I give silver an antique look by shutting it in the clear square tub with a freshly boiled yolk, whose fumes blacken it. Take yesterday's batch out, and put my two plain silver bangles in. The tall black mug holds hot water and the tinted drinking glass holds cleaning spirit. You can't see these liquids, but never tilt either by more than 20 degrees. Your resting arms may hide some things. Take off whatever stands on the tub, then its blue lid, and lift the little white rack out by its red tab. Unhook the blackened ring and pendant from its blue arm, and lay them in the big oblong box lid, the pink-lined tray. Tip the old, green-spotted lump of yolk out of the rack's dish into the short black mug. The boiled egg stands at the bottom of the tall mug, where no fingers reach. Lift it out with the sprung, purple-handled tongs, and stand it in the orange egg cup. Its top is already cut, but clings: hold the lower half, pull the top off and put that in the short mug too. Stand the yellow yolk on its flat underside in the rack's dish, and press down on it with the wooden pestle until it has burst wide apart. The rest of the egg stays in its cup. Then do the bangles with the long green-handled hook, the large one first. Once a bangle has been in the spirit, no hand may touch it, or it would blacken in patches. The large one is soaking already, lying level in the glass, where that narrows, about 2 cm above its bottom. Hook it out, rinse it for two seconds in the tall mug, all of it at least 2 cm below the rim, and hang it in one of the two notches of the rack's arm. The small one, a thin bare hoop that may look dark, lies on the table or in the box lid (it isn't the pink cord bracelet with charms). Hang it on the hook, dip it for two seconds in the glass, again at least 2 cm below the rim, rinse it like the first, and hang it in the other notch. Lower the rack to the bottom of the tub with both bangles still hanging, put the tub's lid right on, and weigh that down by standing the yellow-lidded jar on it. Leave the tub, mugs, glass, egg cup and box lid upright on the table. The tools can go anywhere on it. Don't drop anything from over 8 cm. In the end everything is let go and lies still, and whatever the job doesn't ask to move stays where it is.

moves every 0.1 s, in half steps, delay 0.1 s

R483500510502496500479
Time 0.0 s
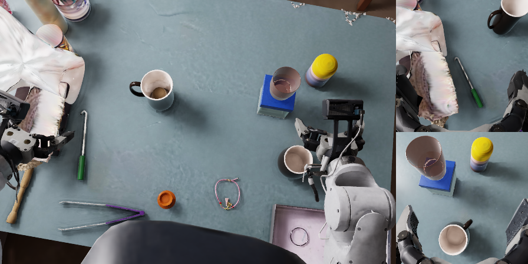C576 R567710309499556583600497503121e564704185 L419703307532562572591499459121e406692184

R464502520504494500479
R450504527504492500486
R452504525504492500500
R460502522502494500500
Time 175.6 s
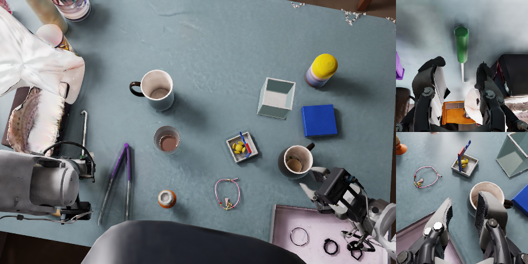C576 R556724277430548552558497581031e620640185 L419754286494592538400494500039e380627265

L498518498
L498516500
L498514500
L498514500e515506513
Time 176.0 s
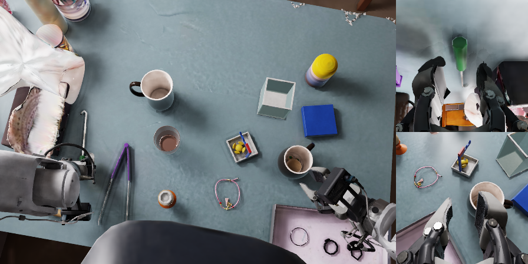C576 R556724277430548552558497581031e620640185 L418757286494592538400494500039e382629266

L500514498e518504514
L498514498
L496510500
L496506498
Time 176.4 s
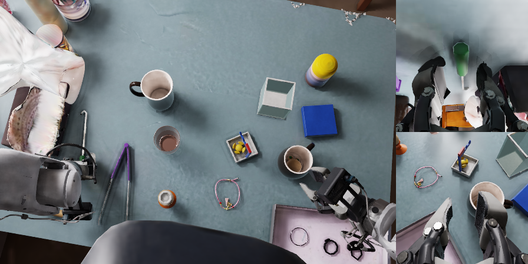C576 R556724277430548552558497581031e620640185 L418759286494592538400494500039e384630268

hold
L500502496
L500502496
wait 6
L500500500500500500461
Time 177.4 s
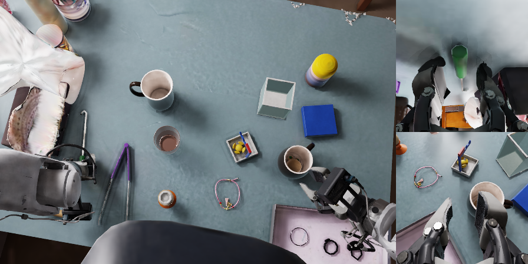C576 R556724277430548552558497581031e620640185 L418760286494592538400494500039e384630268

L500500500500500500461
L500500500500500500474
L500500500500500500486
L500500500500500500486
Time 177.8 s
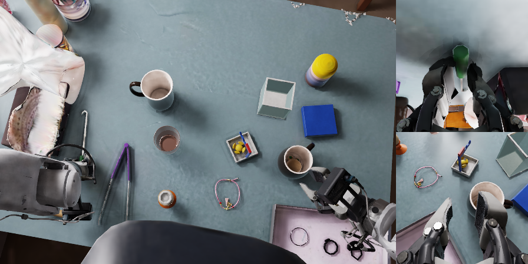C576 R556724277430548552558497581031e620640185 L418760286494592538400494500015e383629267

L500500500500500500486
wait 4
L502474500
L502446498
L517434492503490486490
L531438485503480474490
L538450482499474470490
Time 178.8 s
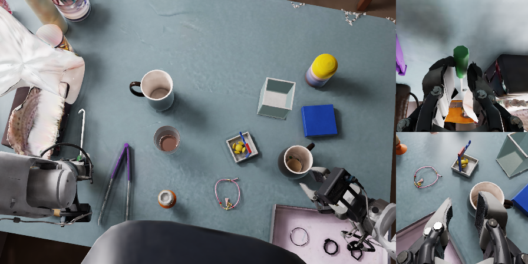C576 R556724277430548552558497581031e620640185 L421749283499593538400502493015e377625261

L541458486499474470490
L544460494497476470490
L544460494495476470490
L546458499495476470490
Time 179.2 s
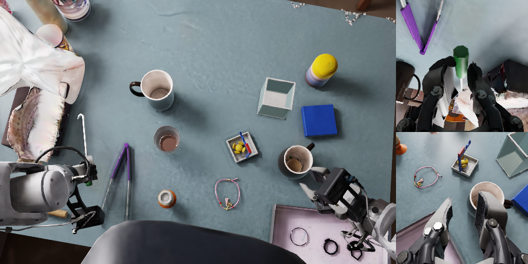C576 R556724277430548552558497581031e620640185 L430742280512593535406522475015e369623252

L546458499495476468490
L546458501495478468490
L544458502493478471490
L545458504493478471490
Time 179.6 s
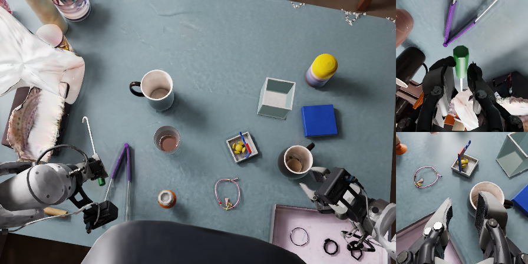C576 R556724277430548552558497581031e620640185 L440734278525591533418538458015e365624244

L547458505493476471490
L547458505491476471490
L545458509491478471490
L545460509489480471490
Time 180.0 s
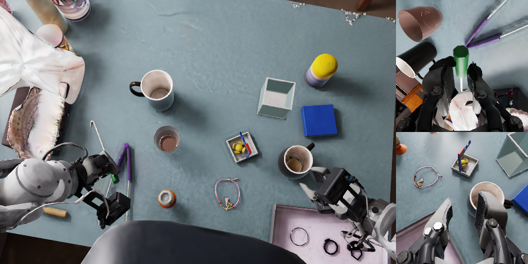C576 R556724277430548552558497581031e620640185 L450726279539587532436550442015e363625240

L545460509487480471490
L545458511485480471490
L544458514485480471490
L542460518485482473490
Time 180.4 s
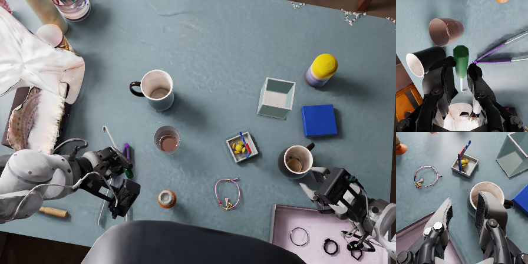C576 R556724277430548552558497581031e620640185 L460718280551581529457553427015e362625239

L542462518485482473490
L542462520483482474490
L542464518481484474490
L542464520481484474490e505506514
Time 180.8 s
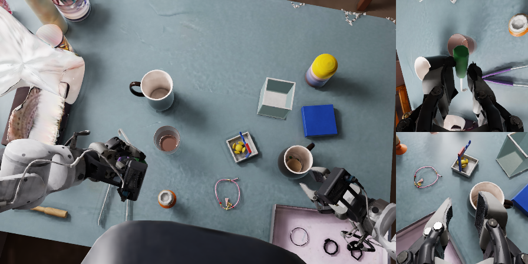C576 R556724277430548552558497581031e620640185 L470709283563573526477549416015e363625242

L542466520481484474490e505508514
L542466520479484472490
L540466518479484474490
L538466522479486474490
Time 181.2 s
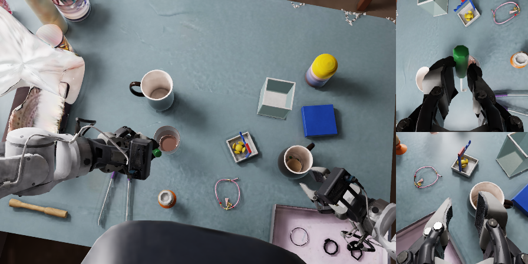C576 R556724277430548552558497581031e620640185 L479701287573564523496538408015e365625245

L540466522479486474490
L539468526477486474490
L541468524477488474490
L537472528477488476490
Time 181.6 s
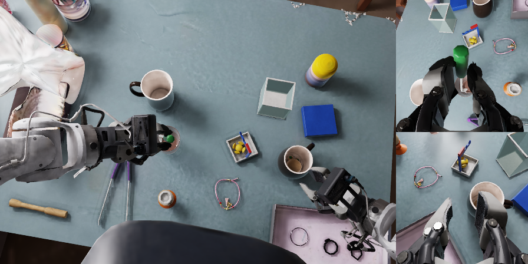C576 R556724277430548552558497581031e620640185 L487693291583552520511521403015e368625250

L537472530475490476490
L527480525480494482490
L516488516489496489490
L509494511493498493490
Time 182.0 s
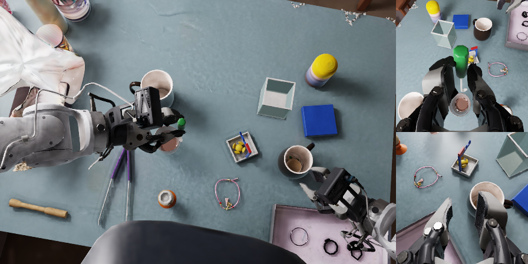C576 R556724277430548552558497581031e620640185 L492688296588544518518506402015e371626255

L509494509495498494490
L507494509495498494490
L509492509493498495490
L509494509493498495490
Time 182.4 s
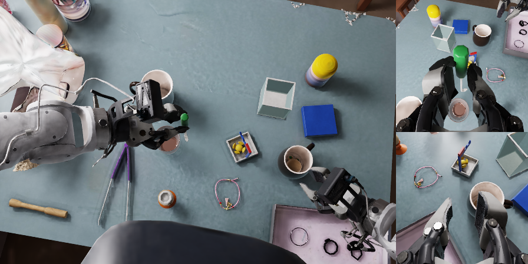C576 R556724277430548552558497581031e620640185 L494687298589541518519500402015e373626256

L507494507e500510502
L502498504e498510498
hold
hold
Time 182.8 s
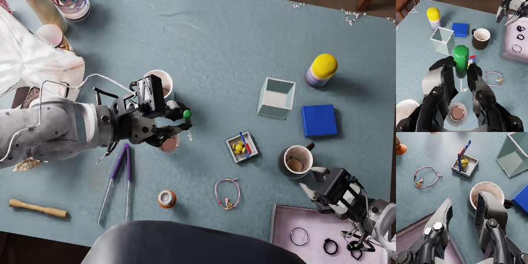C576 R556724277430548552558497581031e620640185 L495686298590540517520498402015e373627257

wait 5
L474516505
L449532509498498498490
L457530508
L460534506
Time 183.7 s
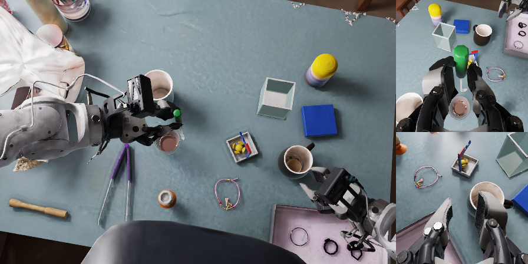C576 R556724277430548552558497581031e620640185 L488690300590540518521497402015e371628254

L456540506
L443552512
L466562505
L486572501e511534513
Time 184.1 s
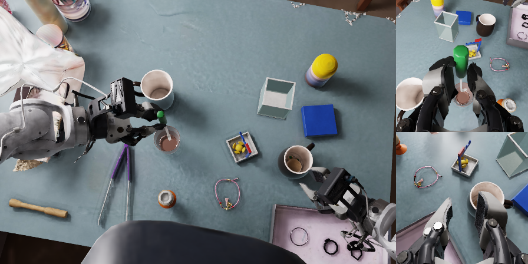C576 R556724277430548552558497581031e620640185 L480699302590539518521498402015e370631253

L500558496e511530513
L500552500
L502558500
L502558496
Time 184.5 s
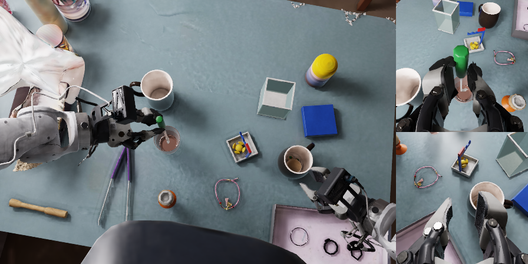C576 R556724277430548552558497581031e620640185 L480710302590539518521497402015e373636256

L501550494
L502530496
L500520498
L501508494
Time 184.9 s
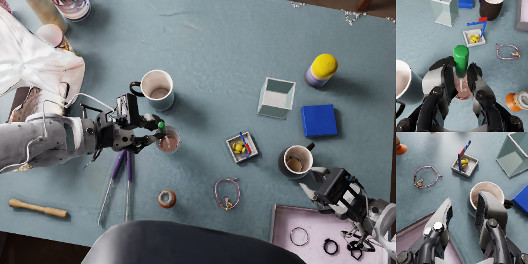C576 R556724277430548552558497581031e620640185 L480717301590540518521497402015e375640259

L503502490
L506500483
L506500483
L505500487e493506491
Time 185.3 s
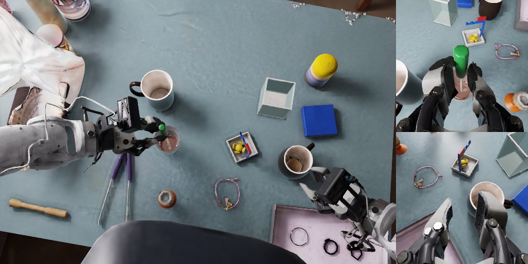C576 R556724277430548552558497581031e620640185 L481718299590539518521497402015e375640258

L501500494e493506491
L502496496
L502492496
L504486496
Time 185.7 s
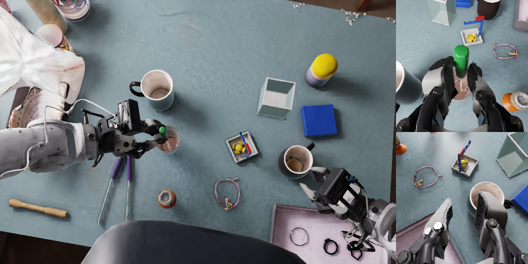C576 R556724277430548552558497581031e620640185 L481718298590540518521497402015e374640257

L504478496
L504474498
L504474500
L502482502
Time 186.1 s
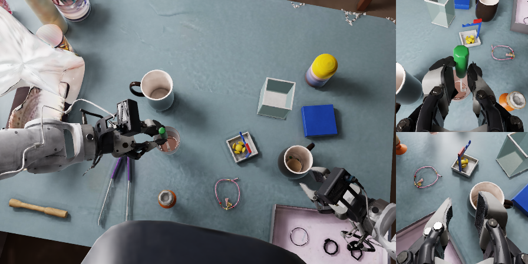C576 R556724277430548552558497581031e620640185 L481714297590540518521497402015e373639256

L502488502
L502488504
L502482504
L501474508
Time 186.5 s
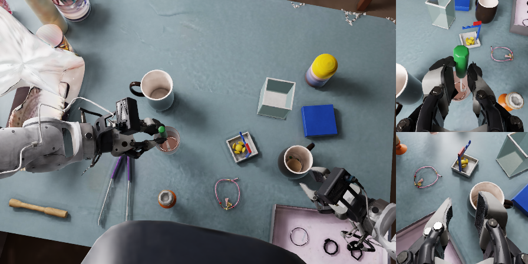C576 R556724277430548552558497581031e620640185 L481712297590540518521497402015e372638255

L499468510
L499460514
L499456514
L501450512
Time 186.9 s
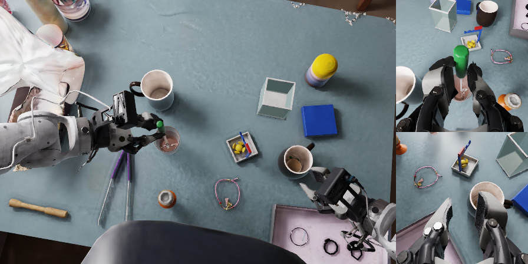C576 R556724277430548552558497581031e620640185 L480707299590540517521497402015e370636253

L501446510
L503436510502498498490
L503432512e481490472
L504428518502494500490e483492476
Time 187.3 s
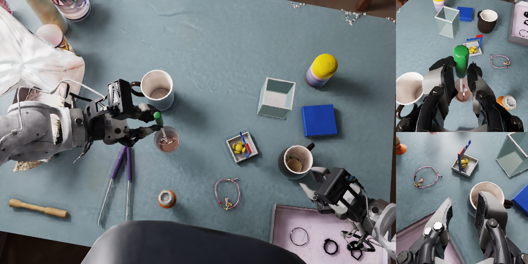C576 R556724277430548552558497581031e620640185 L480695302590540518521497402015e368632250

L505428528500490498490
L508428543502486498490
L508430561502482500490
L509436573502478500490
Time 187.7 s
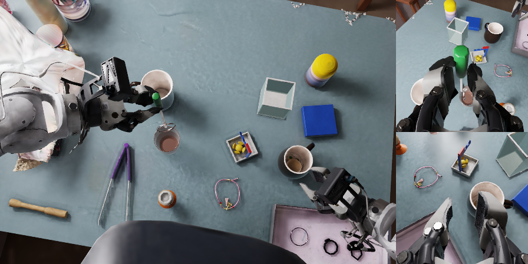C576 R556724277430548552558497581031e620640185 L481683310587541527532496405015e366630248

L512440581504476498490
L511454569502480500490
L509466551502486500490
L508474537502488500490e507508511
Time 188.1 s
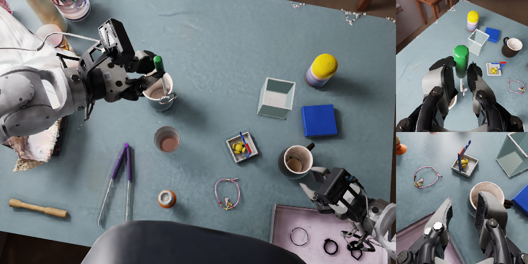C576 R556724277430548552558497581031e620640185 L482674324582540540545497411015e368629251

L505480530502490500490e505510508
L504488516
L503494514500496498490
L503494514498496500490
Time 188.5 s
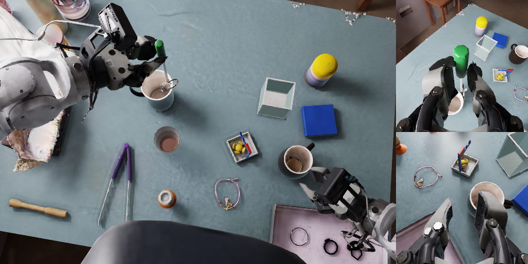C576 R556724277430548552558497581031e620640185 L483671329580540544549497413015e369630252

L503492514498496500490
L503488514500496500490
L503488514502496498490
L503490510
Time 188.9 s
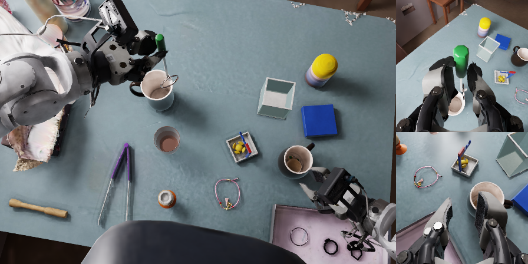C576 R556724277430548552558497581031e620640185 L483670331579540546552497414015e370629253

L503492510500496500490
L503492510
L505492506
L502494502
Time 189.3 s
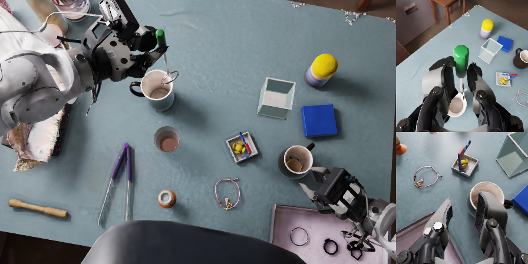C576 R556724277430548552558497581031e620640185 L483669333578540548553497415015e370629254

hold
hold
hold
hold
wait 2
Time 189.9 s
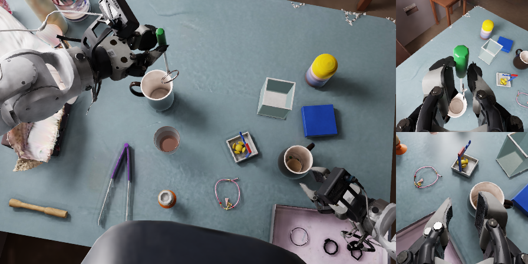C576 R556724277430548552558497581031e620640185 L483669333578540548553497415015e370629254

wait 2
L498502500
L496504500
L488512503
L480520504
L470534505
L466540505
L466550505
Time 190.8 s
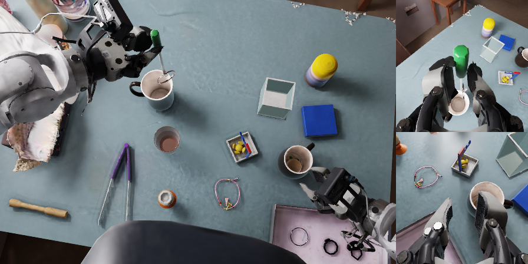C576 R556724277430548552558497581031e620640185 L479673334579540547553497415015e370630253

L469556507
L474566505
L480572502
L490576497
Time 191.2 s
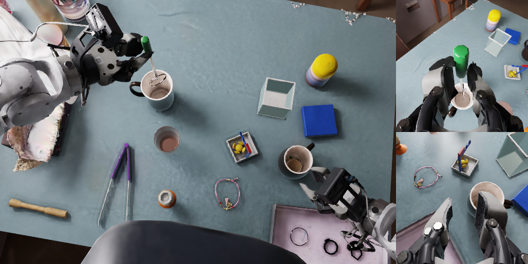C576 R556724277430548552558497581031e620640185 L474684335578539548553497415015e370633253

L494576497e511534509
L498570498e511536509
L498560498
L500544498
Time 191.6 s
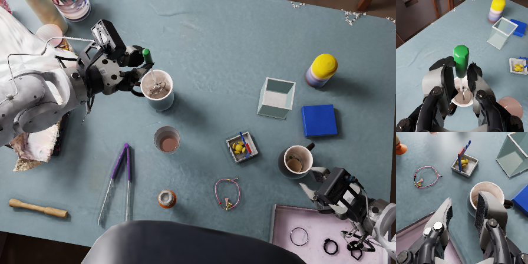C576 R556724277430548552558497581031e620640185 L474696335578540548553497415015e372638254

L498534500
L498522500
L498514498
L498508498
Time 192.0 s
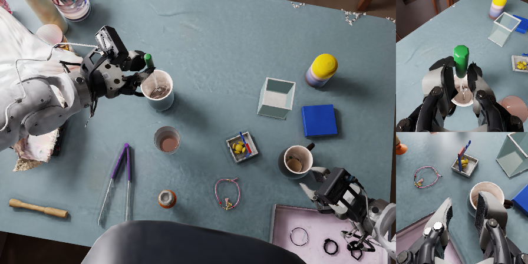C576 R556724277430548552558497581031e620640185 L474700335578540548553497415015e373640255

L498506498
L498506498
L498506498
L498506498
L500504500
L500502500
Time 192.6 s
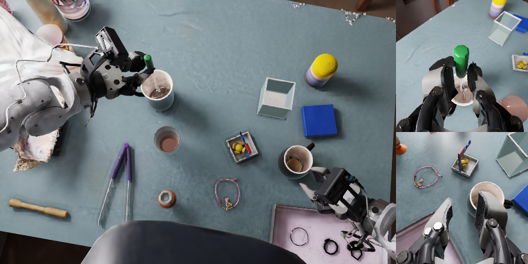C576 R556724277430548552558497581031e620640185 L474701335578540548553497415015e373640255

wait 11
L500498500
L500494500
L500478500
L502460500
L502438502
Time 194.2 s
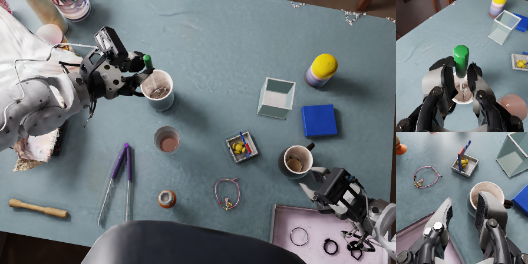C576 R556724277430548552558497581031e620640185 L473700334578541548553497416015e372639255

L504428502
L510420499
L518418494502502498490
L533428485504506498490
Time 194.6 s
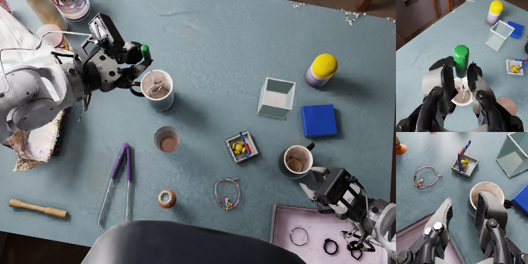C576 R556724277430548552558497581031e620640185 L474687334578541547553496415015e370635252

L546438479504508498490e500500500
L559462470502510498490e509510511
L569480465500512498490
L553496468498510500490
